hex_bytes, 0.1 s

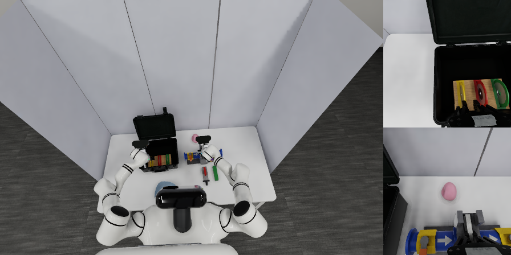R 61 1263 650, -5 87 50, 99 0 11, 10. L -307 1227 569, -5 93 37, 99 0 14, 19. Camera 1376, -1 83 56, 100 2 0

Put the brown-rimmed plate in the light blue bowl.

81E8027C6800800800FFF800800800800800800AD6
